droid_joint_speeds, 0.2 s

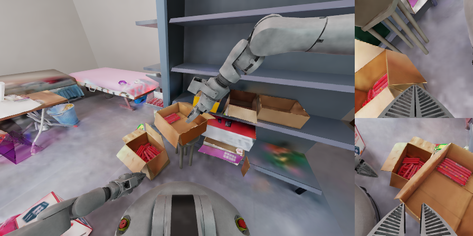R joints 68 -54 -104 -119 86 -59 17, 500 -39 653, 25 42 -87, 94 -32 12, 29. L joints 91 65 8 -114 2 4 -5, 391 236 284, 65 -40 -64, -76 -36 -54, 0. Base. Camera 38 24 987, 81 0 -58, 0 -100 0

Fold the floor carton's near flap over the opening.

[0.00, 0.00, 0.00, 0.00, 0.00, 0.00, 0.00, 0.75, -0.55, -0.27, 0.52, 0.44, 0.22, -0.14, -0.08, 1.00, 0.000, 0.000, 0.00]
